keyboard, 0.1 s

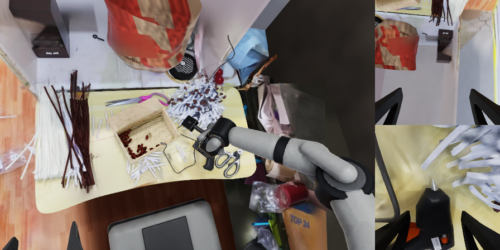R 263 779 188, 15 98 15, 58 -20 79, 59. L -114 398 -61, -17 63 76, -97 2 -24, 76. Camera 806, 23 93 30, 97 -24 0

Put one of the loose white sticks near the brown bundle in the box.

R> a2 r22 w1 k2 j2 z2 L> x42
